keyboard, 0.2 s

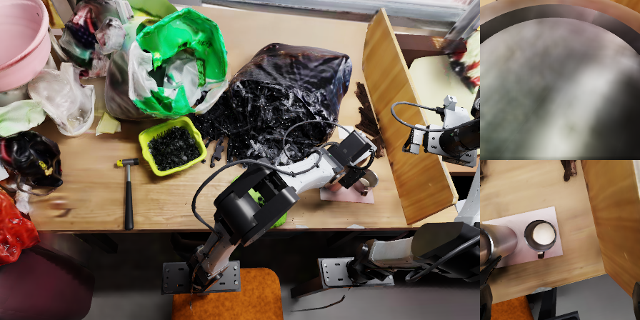R 517 580 370, 7 95 29, 98 0 -22, 98. L 383 734 409, 57 71 42, 59 0 -81, 72. Camera 854, 8 87 49, 100 -9 0

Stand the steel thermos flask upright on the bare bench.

L> a12 r19 s5 k1 j1 x41
